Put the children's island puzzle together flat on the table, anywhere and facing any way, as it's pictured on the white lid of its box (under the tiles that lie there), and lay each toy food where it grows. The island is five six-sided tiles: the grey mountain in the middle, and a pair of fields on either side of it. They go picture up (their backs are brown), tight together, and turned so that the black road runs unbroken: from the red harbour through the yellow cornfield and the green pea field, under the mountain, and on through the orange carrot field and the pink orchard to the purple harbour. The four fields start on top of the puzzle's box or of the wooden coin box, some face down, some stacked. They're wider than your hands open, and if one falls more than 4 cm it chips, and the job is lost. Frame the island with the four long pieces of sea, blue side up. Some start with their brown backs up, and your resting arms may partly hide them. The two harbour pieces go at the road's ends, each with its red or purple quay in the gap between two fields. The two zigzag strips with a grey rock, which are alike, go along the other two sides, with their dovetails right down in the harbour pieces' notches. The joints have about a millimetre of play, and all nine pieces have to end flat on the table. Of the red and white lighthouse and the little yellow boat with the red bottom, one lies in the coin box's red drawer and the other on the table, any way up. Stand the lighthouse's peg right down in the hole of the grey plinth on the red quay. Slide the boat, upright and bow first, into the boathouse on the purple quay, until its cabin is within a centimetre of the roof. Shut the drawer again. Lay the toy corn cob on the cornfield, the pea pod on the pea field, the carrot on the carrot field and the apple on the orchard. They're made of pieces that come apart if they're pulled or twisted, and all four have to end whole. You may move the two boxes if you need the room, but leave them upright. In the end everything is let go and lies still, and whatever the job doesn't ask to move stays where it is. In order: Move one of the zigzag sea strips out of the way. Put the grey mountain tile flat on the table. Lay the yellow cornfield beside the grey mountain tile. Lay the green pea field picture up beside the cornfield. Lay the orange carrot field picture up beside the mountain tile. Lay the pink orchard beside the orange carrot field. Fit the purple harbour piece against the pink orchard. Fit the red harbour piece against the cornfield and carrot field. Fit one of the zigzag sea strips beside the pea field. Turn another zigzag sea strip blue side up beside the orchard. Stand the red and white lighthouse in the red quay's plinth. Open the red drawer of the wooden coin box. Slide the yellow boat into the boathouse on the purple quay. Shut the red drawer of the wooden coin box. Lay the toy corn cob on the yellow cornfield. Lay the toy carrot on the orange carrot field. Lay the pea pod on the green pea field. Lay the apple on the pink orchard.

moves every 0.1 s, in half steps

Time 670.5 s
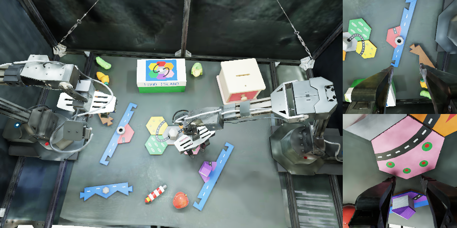C565 R535720306512597478587500549038 L454662320500600500400500508040

R499430490504490506505
R501418484509478512507
R505418474511468515505
R508438462511466513507
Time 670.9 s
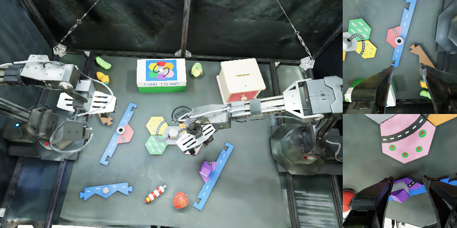C565 R535709305510598484581502559046 L454662320500600500400500508040

R512458455509472512505
R516474457507476510500
R518480461507478510500
R516482465506480508505
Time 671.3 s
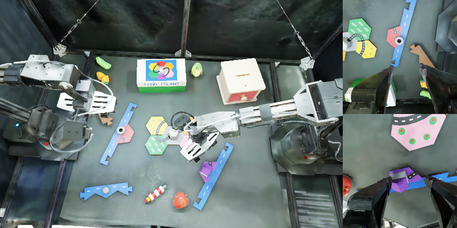C565 R537706300507599489573503569051 L454662320500600500400500508040

R516484467506482508505
R516486467504482506500
R514488469504484506500
R515488471504484506500
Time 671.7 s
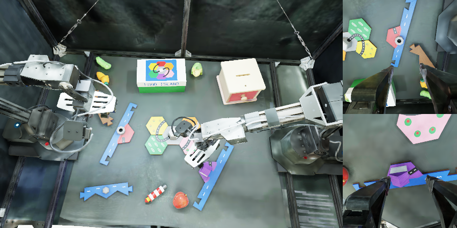C565 R538705297505600493566502575054 L454662320500600500400500508040

R513488473502486506500
R513488475502488506500
R513490477502490504505
R511490477502490504505
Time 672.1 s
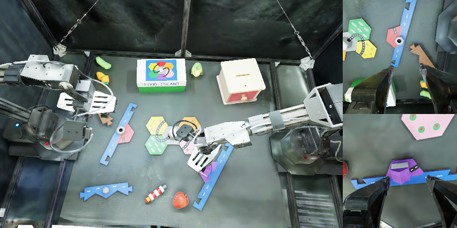C565 R539704295504600495562502578057 L454662320500600500400500508040

R511490477502490504500
R511492479502490504500
R511490477502490504500
R511490479502490504500
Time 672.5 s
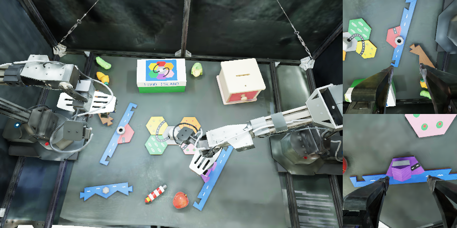C565 R540704293503600496559502581058 L454662320500600500400500508040

R511490479502490504500
R511492479502492504500
R511492479502492504500
R511492479500492504500
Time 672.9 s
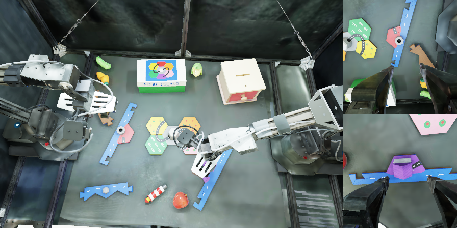C565 R541704292501600498556501583058 L454662320500600500400500508040

R511490479500492504500
R511490481502492504500
R511492481502490504500
R511492481502492504500
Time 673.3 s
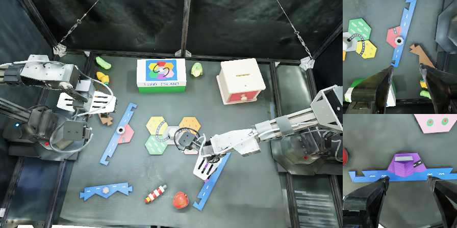C565 R541703291500600499554501584058 L454662320500600500400500508040

R509492483500494502500
R509492485
R507492488
R507494488
R507492488
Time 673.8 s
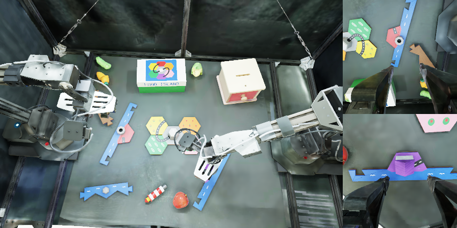C565 R541703290500600499553501585058 L454662320500600500400500508040

R507492488
R505496490
R506498496
hold
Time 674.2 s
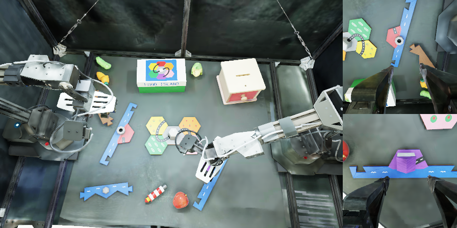C565 R542703289500600499552501586058 L454662320500600500400500508040

hold
hold
hold
R500512500
R500524500
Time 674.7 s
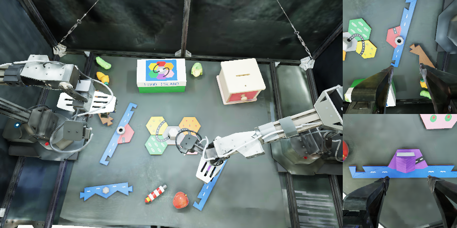C565 R542703289499600499552502586058 L454662320500600500400500508040

R498530498
R498534498
R500536498
R502532500
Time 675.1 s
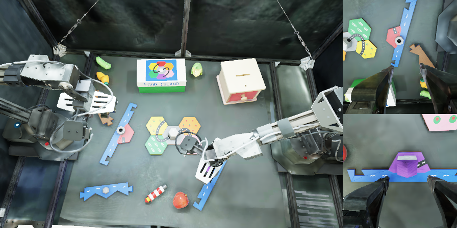C565 R542707289498600498552502586058 L454662320500600500400500508040

R502530500
R502530500
R502528500
R502526500
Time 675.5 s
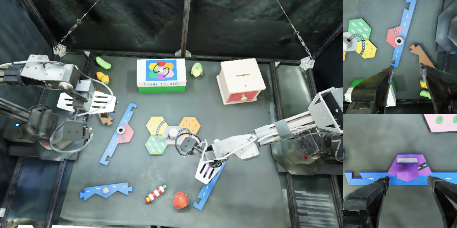C565 R542710289498600498552502586058 L454662320500600500400500508040

R500526500
R502526498
R502524500
R502522500
